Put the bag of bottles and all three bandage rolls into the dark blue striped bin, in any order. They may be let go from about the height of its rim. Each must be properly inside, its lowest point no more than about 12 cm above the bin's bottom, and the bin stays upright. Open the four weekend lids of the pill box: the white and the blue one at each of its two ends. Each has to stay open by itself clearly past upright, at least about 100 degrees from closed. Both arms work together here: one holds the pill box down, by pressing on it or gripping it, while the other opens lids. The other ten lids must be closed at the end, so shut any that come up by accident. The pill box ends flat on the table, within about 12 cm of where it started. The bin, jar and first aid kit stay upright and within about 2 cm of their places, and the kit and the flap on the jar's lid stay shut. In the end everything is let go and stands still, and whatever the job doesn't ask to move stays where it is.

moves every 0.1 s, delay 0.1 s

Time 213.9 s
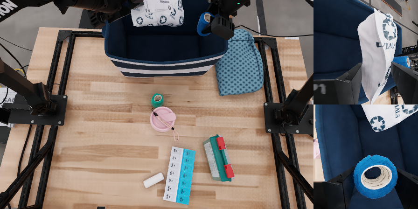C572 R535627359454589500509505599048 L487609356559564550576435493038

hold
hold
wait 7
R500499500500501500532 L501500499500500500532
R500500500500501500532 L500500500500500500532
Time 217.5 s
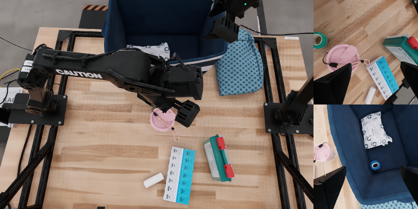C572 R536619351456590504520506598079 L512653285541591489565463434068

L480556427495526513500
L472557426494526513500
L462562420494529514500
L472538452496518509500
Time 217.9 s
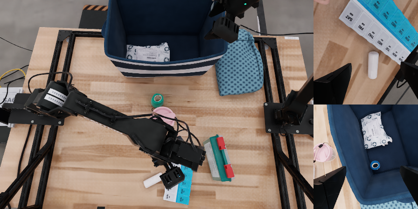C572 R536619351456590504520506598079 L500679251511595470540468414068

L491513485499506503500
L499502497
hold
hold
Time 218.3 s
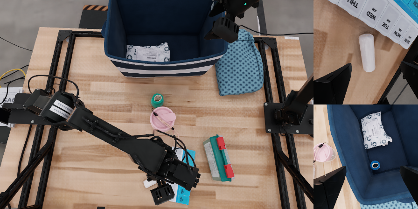C572 R536619351456590504520506598079 L495685244503594467533468411068

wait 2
R496501495
R485505481497500499500
R471511462494500498500
R463517445492500496500
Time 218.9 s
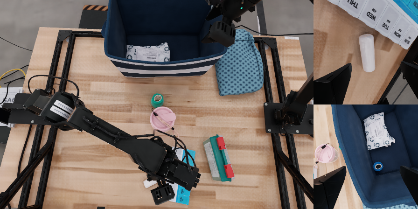C572 R532620346457590502520507598079 L495685244503594467533468411068

R462519432492501496500
R466520425493501496500
R474519428494501495500
R483515440495501496500
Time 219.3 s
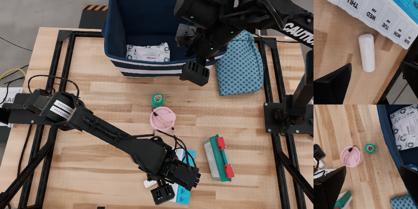C572 R517627319462592493522516596079 L495685244503594467533468411068

R490510461497501498500
R496505485
R499502499
hold
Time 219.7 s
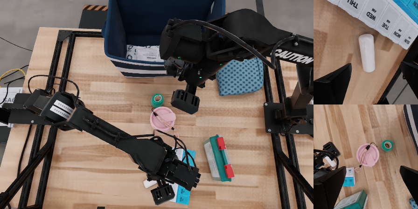C572 R513631306465593490523519595079 L495685244503594467533468411068

hold
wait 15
R498503500500502499500
R494510502500506497500
R489521505499513495500
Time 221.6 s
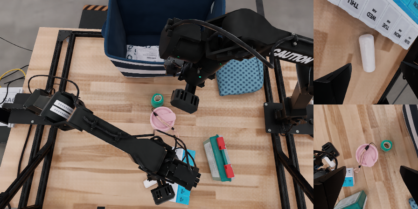C572 R513632307465593491525518595079 L495685244503594467534468411068

R485532508499520493500
R483540509500524492500
R482547511501528492500
R482549511501529493500
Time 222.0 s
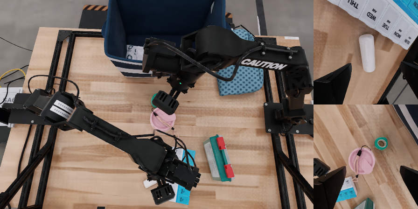C572 R508645310474596500552514584079 L495685244503594467534468411068

R485551511502530493500
R488549510503528494500
R490545510504525496500
R493538508504522497500
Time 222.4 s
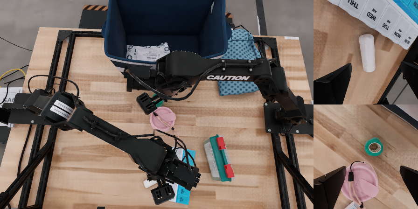C572 R503665314485598513582505558079 L495685244503594467534468411068

R496529506504517498500
R498518504502510499500
R498507502501504500500
R500502501
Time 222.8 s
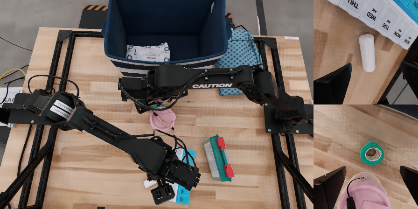C572 R502675315491598520591500540079 L495685244503594467534468411068

hold
hold
hold
hold
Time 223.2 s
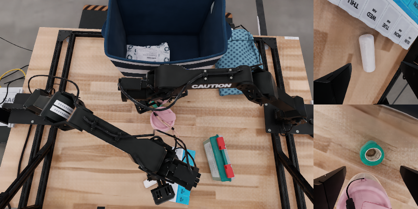C572 R502675316491598520591500540079 L495685244503594467534468411068

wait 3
R499502501500502500500 L500501501500500500488
R499504502501505501500 L500503501500500500488
R499509504502510502500 L500507501501500500492
R500513506503513503500 L501509501
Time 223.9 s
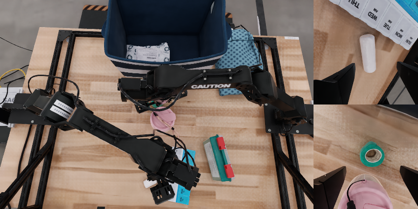C572 R502676316491597521593500536079 L495686244503594467534468411057

R500508504502508502500 L500507500
R499509503501504500500 L500506499
R498509503500502500500 L500507498
R499511503 L500509499
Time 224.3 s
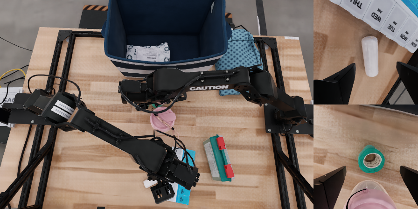C572 R501680317492596525596501527079 L495689244503595468534469411056

R499511502500502500500 L500508499
R499510502501502500500 L499507499501500501500
R499508503 L499506499
R500508502500501501500 L500505499
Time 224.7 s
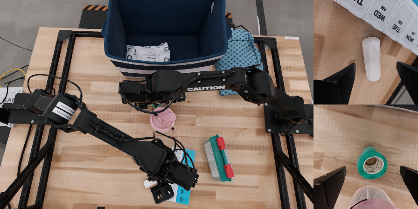C572 R501683319492596526597502524079 L495692244503595468534469411056

R500508502500502500500 L500505499
R499506502 L500505500
R499504500 L500503500
R500505501 L500503499
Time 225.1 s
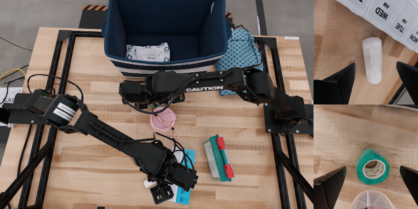C572 R501686319492596526597502522079 L495694243502595468534469411056

R499505501 L500503498
R499504502 L499504499
R500505501 L499503499
R500505501 L500503499
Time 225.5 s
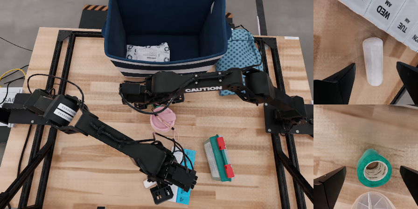C572 R501687320492596526598502522079 L495695243502595468534470411056

R501504501 L500502499
R500504501 L500502499
R500504500 L500502500
R500503500 L500502499
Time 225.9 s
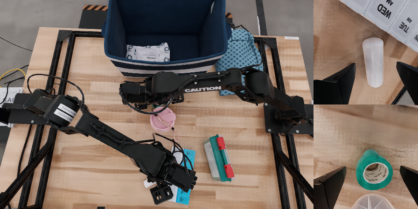C572 R501689320492596526598502522079 L495695243502595468534469411056

R500504500 L499502499
R500504501 L500502499
R500503500 L500502500
R500503501 L500502500
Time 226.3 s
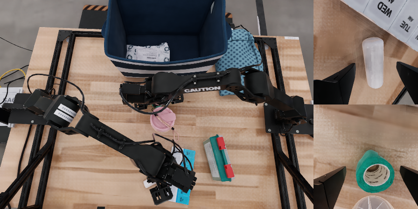C572 R501690320492596526598502522079 L495696243502595468534469411056

R500504501 L500503500
R500503501 L500503499
R500504500 L500502499
R500503500
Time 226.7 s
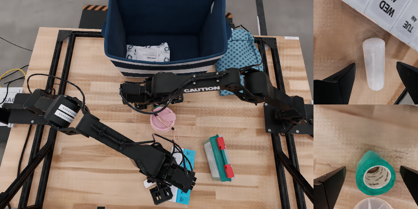C572 R501691321492596526598502522079 L495697242502595468534470411056

hold
hold
hold
hold
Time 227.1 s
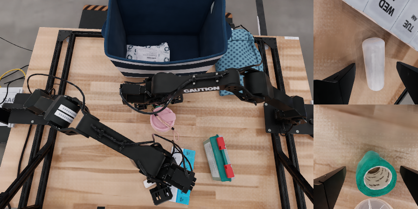C572 R500691321492596526598502522079 L494697242502595469534470411056

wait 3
R500500500500500501460 L500500499500500500460
R500500500500500501460 L500500500500499500460
R501500500500500500460 L500499500500499500460
R500499500500500500460 L500500500500500500476
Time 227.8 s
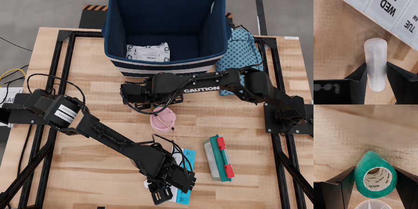C572 R501691321492596526598502522050 L494697242503595469534470411022

R500500500500500500460 L500500500500500500481
R500500500500500500460 L500500499500500500481
R500501500 L500500500500500500481
hold
hold
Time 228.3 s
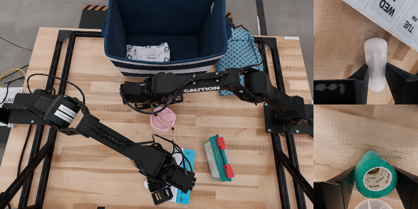C572 R500691321492596526598502522050 L495697242503595469534470411019

R503491500501500501490 L500488504501499498490
R506481500502500502490 L498476506501498497490
R516471499507499507490 L496462516504496491490
R524466499512498512490 L493458525506493487490
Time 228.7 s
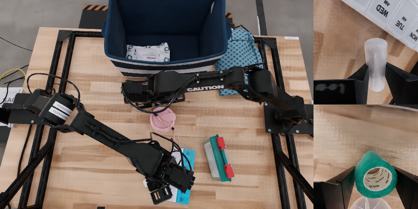C572 R502686321490595529597504523050 L494691244507595470534470411019

R529465500514498513490 L493454530507492484490
R529463500514498514490 L492453531507492484490
R530463499514499514490 L492452532507493485490
R531463499514499514490 L493453533506493487490
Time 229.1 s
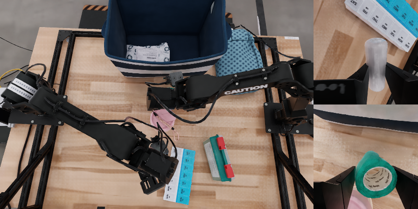C572 R514672320473585546595515528050 L492673255529593480536470412019

R529462500514498513490 L495453534505494489490
R528460501513498512490 L496454535504496491490
R525459502512498511490 L497454537503497494490
R523457503511499510490 L498455537502498496490
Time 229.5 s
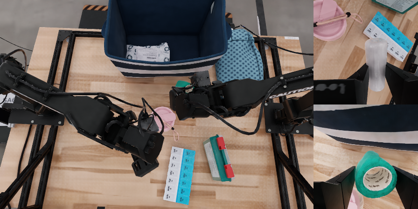C572 R525657319458568559590525535050 L491654269544589488538470413019

R520456505509499509490 L499456538502498496490
R518455506508499508490 L499456537501499496490
R515454507507499507490 L499456537501499497490
R513454508506499505490 L498455538501499497490
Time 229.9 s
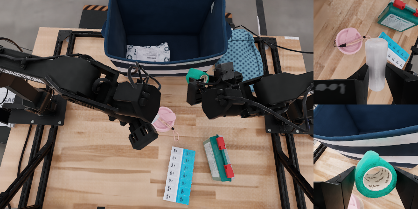C572 R532639321449555566586531540050 L492636284549587491539469413019

R512454508505499505490 L498456536502499497490
R512455508505500505490 L499458536502499497490
R510464506504500504490 L499467528
R508472505503500503490 L499475521500499499490
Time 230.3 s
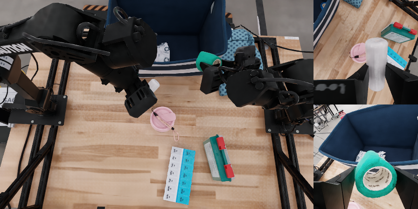C572 R537622323445546570583534544050 L492619299553585494539469413019

R504486502 L500489510
R501494501 L500497503
hold
hold
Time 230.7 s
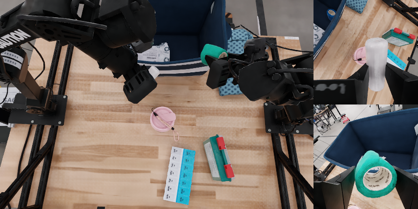C572 R538617324444543570582534545050 L492615302553584494540469414019

hold
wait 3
R497502503
R491506513499500499490
R483510527498500498490
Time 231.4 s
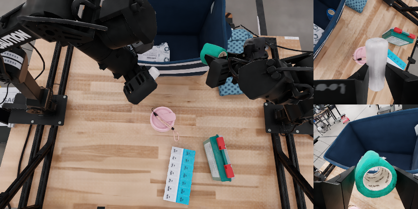C572 R537617325444544570583535545050 L492615302553584494540469414019

R478512541498500498490
R477511552
R480507558501500501490
R485506557502500501490
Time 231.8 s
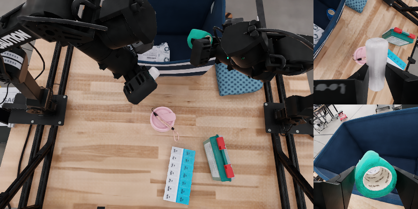C572 R530622343445547569583534543050 L492615302553584494540469414019

R491503548503499501490
R496501530
R498502512
R499501502
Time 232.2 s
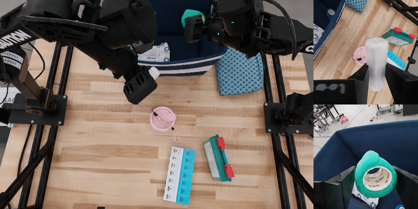C572 R527623360444545570583534545050 L492615302553584494540469414019

hold
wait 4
L500500505
L500502518500499498490
L499505534
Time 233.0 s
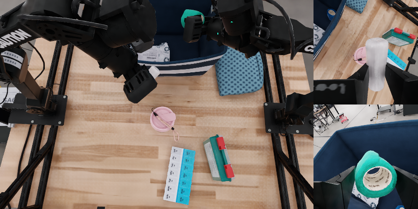C572 R527623360444545570583534545050 L492615304554584494540469414019

L496508548501498497490
L490510559501498496490
L484513564502497494490
L478515565503497493490
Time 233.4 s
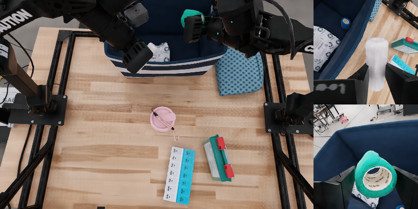C572 R527623360444545570583534545050 L490618324558581496541467415019

L473516561504497493490
L470516554504498494490
L471515545504497495490
L477511532504498496490
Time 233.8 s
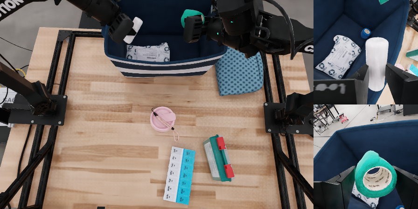C572 R527623360444545570583534545050 L480624348566575502541467415019

L485508518502499498490
L494503507
L499502501
hold
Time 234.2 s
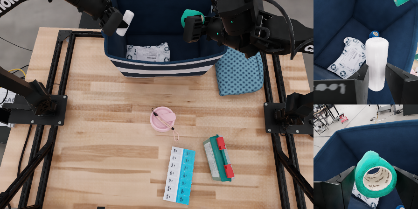C572 R527623360444545570583534545050 L475626355568573505541467415019

hold
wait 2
R500499500500500501530 L500501500500500500532
R501500500500500501530 L500500500500500499532
R501500500500500500526 L500500500500500500526
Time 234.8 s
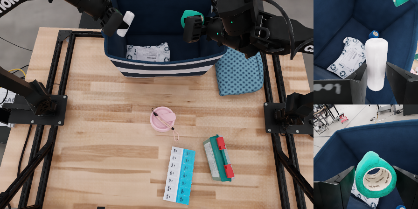C572 R527624360444544570583534545062 L475627355568573505541467415033

R500500500500500500508 L500500499500500500507
hold
hold
hold
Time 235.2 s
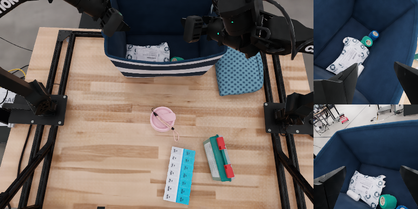C572 R527623360444544570582534545079 L475627354569573505541467415049

R500492491498499498500 L500493501
R500486483496499495500 L500487500
R499474470493498494500 L499478500
R499471464490498492500 L499473500
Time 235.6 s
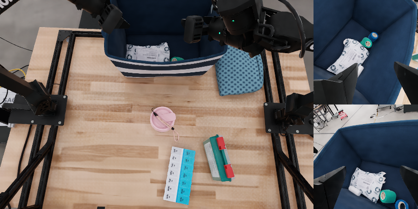C572 R527619355445549567583533545079 L475623355569572505541467415049

R501474467491499493500 L500476500
R501479475494499494500 L500481499
R500489487497500497500 L500491499
R500496496 L500497500
